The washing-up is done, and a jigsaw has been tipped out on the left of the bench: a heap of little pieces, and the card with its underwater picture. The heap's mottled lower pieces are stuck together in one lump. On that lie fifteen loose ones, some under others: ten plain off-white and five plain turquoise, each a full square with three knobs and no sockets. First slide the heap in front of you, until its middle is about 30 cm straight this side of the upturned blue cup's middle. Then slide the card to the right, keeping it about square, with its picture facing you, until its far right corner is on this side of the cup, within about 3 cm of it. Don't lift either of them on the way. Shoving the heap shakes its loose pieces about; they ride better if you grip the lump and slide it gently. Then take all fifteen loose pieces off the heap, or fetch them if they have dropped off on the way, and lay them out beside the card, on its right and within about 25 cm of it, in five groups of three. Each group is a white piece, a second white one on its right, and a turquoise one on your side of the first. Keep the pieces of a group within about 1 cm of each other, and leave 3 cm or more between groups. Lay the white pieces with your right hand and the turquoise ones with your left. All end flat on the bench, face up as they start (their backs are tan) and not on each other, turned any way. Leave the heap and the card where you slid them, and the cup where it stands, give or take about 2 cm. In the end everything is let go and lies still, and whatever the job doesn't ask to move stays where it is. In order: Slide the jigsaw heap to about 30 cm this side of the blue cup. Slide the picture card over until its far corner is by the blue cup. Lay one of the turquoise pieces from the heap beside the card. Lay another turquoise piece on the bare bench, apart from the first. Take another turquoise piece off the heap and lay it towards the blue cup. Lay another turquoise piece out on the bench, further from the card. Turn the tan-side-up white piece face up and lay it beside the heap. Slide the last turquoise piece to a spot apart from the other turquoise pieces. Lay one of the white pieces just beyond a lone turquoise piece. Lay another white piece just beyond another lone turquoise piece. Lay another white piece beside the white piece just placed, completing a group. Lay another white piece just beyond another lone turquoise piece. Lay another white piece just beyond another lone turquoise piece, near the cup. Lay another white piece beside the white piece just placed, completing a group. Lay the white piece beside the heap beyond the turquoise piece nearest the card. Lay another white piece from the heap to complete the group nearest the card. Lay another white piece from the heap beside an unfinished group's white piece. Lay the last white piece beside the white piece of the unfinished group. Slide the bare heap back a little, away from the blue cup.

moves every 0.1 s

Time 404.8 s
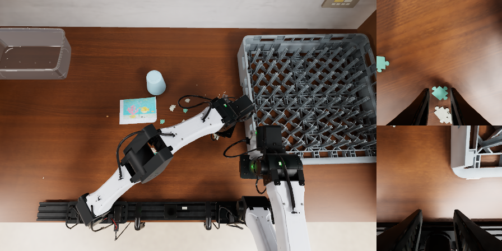C572 R550693277499599514600501499037 L530722316505599516593501463025

hold
hold
hold
hold
L500501500
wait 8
L499502499
L499502499
hold
L499502499
hold
hold
hold
hold
L499502499
L499502499499500500490
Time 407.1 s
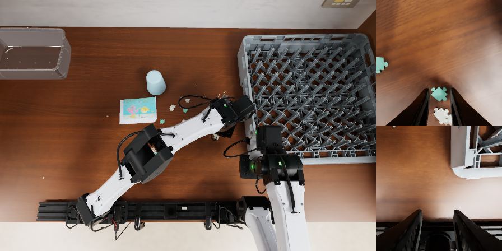C572 R550693277499599514600501499037 L531722317505599516593501463023

L499502499499500500490
L498502499499500500495
L497502499
L497502499
L498502499
L498502498
L498502498
L498502499
L498502499
L498501499
L498501498
L498501499
L498502499
L501495500500500499500
L504488501501500498500
L503477500
